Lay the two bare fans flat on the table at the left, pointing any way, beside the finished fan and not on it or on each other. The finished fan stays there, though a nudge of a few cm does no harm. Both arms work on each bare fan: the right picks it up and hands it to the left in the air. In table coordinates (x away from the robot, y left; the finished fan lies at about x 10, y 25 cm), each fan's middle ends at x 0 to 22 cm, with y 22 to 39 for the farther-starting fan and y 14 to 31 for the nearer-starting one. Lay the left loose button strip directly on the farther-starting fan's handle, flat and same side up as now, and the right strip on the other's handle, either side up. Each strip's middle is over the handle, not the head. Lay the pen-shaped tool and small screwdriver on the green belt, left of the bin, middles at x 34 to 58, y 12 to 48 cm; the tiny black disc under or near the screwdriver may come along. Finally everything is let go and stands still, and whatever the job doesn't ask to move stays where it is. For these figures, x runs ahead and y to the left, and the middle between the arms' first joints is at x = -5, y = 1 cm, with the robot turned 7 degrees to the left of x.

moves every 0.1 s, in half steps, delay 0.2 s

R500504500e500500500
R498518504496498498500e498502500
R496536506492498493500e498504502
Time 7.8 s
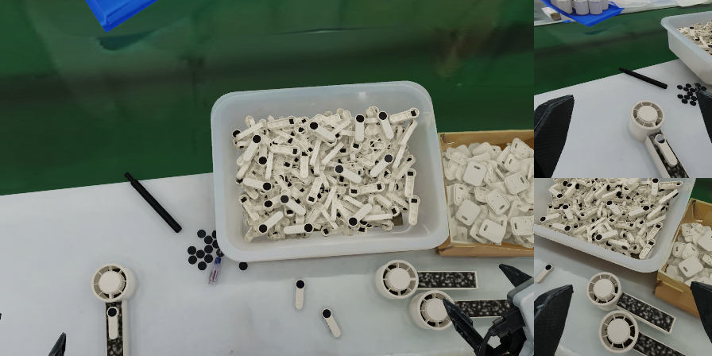C575 R567668259460559570589506546083e574661192 L430669246528526592596498472082e451678184

R489556507487496489500e496506502
R483570507485492487500e494510502
R473578506483488487500e494510504
R468580504485486485500e492512501
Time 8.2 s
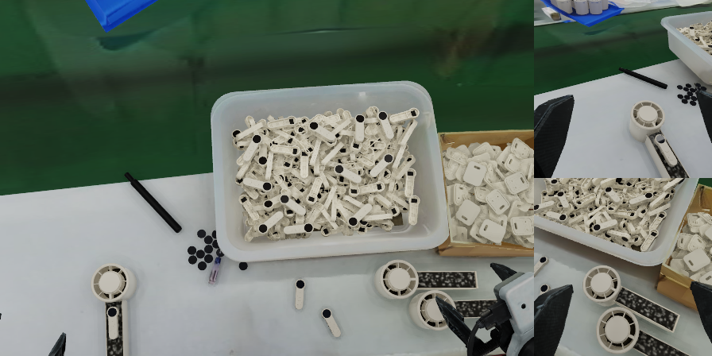C575 R566675260461564566588506547083e574661192 L430669246528526592596498472082e451678184

R462578499487482485500e490512501
R458572497491482485500e490512499
R458560495493482487500e492510499
R462546495495484492500e494508500
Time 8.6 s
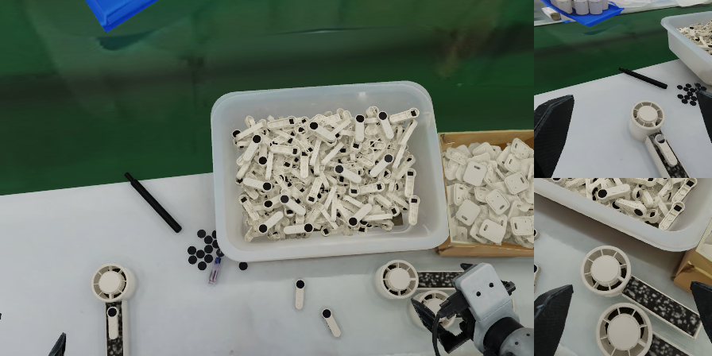C575 R561689260462573557585503553083e573663193 L430669246528526592596498472082e451678184

R472528496498488494500e496506500
R484512497500492498500e496502500
R492502499
hold
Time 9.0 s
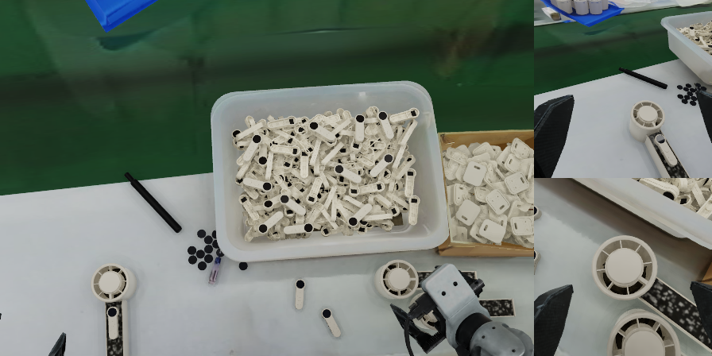C575 R556696259461577551580501560083e571664193 L430669246528526592596498472082e451678184

hold
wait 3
R492508503498498498500
R485518507494498496500
R487518507494498496500
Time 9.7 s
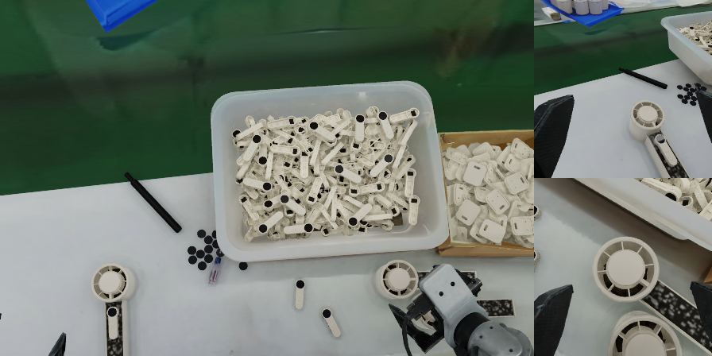C575 R555697260461577551580500560083e571665193 L430669246528526592596498472082e451678184

R491522507
R491526509
R491530513
R489530515
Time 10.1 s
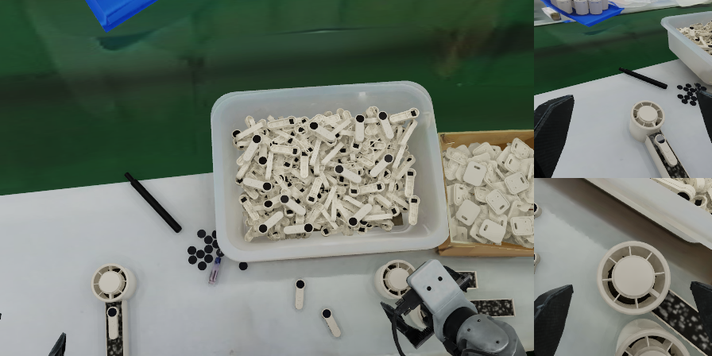C575 R553700261462579549579500562083e572666195 L430669246528526592596498472082e451678184

R491526513
R491522511
R493516508
R496510506500500500460
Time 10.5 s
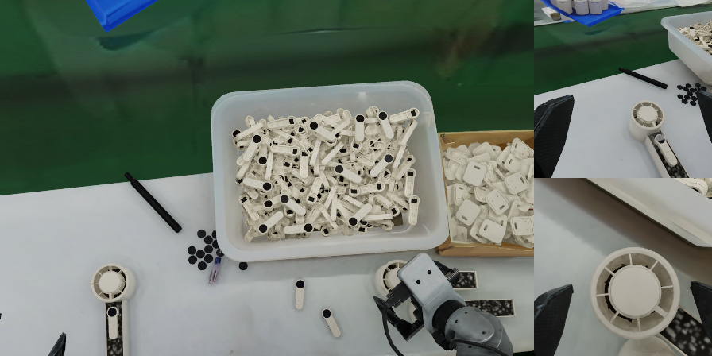C575 R551704263462579548579501562083e571668197 L430669246528526592596498472082e451678184

R498504504500500500460
R500500504500500500473
R498500502500500500486
R498500502500500500486
